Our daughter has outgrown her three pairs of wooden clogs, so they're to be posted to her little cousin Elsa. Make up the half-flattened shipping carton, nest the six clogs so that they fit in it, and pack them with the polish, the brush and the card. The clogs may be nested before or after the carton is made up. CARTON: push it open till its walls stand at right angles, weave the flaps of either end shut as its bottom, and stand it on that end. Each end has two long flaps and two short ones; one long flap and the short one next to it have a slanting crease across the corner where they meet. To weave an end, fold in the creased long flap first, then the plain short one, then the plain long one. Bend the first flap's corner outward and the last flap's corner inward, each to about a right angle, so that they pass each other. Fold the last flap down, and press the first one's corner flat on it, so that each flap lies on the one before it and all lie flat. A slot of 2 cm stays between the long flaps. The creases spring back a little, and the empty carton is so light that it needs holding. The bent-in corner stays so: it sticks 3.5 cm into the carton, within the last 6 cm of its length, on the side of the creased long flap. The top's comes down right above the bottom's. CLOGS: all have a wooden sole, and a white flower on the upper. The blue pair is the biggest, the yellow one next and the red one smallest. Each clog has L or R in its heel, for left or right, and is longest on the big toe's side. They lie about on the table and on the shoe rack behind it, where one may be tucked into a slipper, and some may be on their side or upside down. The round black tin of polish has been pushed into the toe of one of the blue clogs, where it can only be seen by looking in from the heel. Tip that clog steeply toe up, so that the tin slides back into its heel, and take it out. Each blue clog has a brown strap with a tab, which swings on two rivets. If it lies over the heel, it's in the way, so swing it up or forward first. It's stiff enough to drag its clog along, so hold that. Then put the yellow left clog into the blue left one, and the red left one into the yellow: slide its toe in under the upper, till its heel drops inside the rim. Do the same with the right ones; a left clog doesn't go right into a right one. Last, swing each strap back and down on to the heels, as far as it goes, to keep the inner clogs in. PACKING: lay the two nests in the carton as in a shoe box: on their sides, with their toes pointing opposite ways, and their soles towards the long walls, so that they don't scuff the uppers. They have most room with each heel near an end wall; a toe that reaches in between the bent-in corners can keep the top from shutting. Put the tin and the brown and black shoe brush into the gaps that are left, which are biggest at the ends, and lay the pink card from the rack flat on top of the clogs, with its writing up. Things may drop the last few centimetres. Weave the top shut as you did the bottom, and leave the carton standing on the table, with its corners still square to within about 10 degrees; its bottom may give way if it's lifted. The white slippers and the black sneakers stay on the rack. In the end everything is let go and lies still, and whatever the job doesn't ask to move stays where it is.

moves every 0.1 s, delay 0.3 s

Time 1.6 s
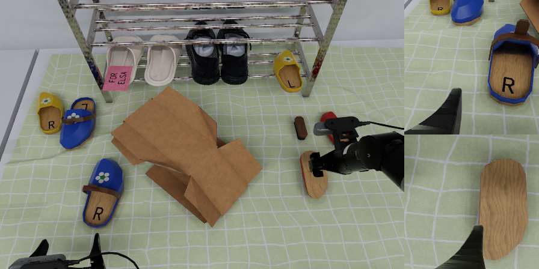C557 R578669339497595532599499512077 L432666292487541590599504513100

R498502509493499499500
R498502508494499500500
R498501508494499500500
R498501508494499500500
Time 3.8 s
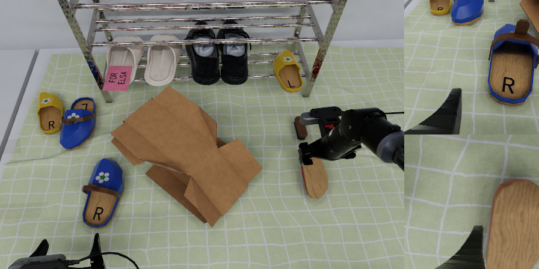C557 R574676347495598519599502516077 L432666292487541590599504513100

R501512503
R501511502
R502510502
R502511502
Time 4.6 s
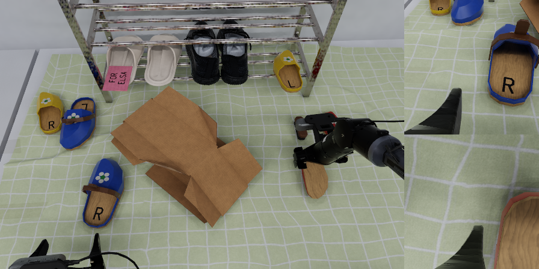C557 R573684349493597521599504516077 L432666292487541590599504513100

R502503500501500500460
R502503500501500500460
R502503499501500500460
R502502499501500500460
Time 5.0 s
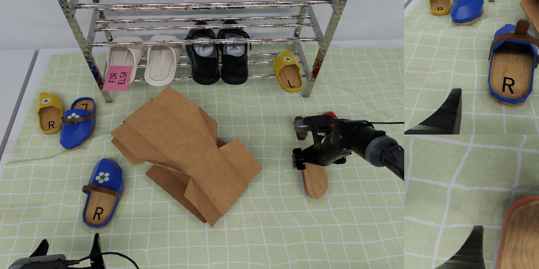C557 R573686349493597521599504516070 L432666292487541590599504513100

R502502500500500500460
R502503500500500499460
R502502500
R501502500
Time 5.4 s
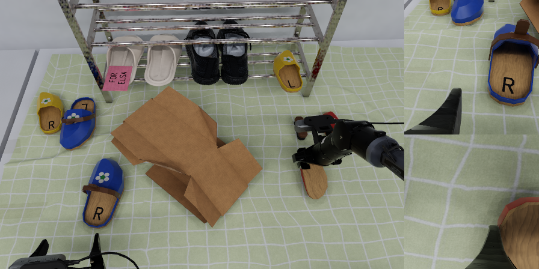C557 R573686349493597522599504516054 L432666292487541590599504513100

R501502500
R501502500
R501502500
R501502500
R501502499
R501502499
R500487501501498499490
R498472501503497499490
R498471501503497499490
R493470505508492498490
R487472509513487496490
R483475511516483495490
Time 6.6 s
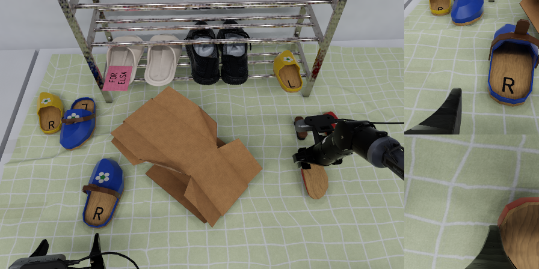C557 R573684349492597522599504517054 L432666292487541590599504513100

R480478511518481495490
R480478510519481495490
R480478509519482495490
R479476509520482495490
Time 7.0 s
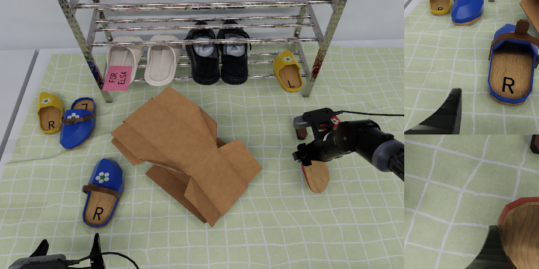C557 R571678351492594533596499528054 L432666292487541590599504513100

R478474508520482494490
R477473506520482494490
R477472505520482494490
R477471503521483494490
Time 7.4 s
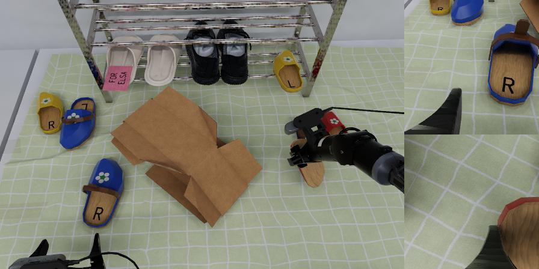C557 R565674353488587548589488545054 L432666292487541590599504513100

R476470502521483495490
R476468500521483495490 L509496500495502494483
R476467498521483495490 L518492501490504488483
R476466496522484495490 L526488502486505483491
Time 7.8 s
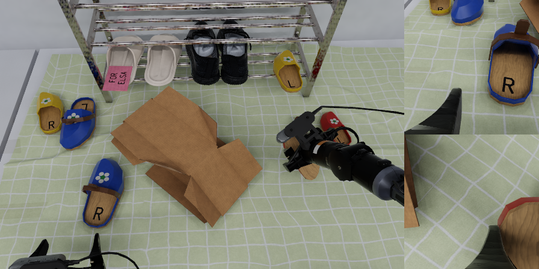C557 R558668353482575563576470557054 L432666292487541590599504513100

R475466496522485496490 L529486502485505481500
R475466494522485496490 L532486503485506481500
R474465491522484496490 L534486503484507481500
R473464487522484496490 L536485504484507482500
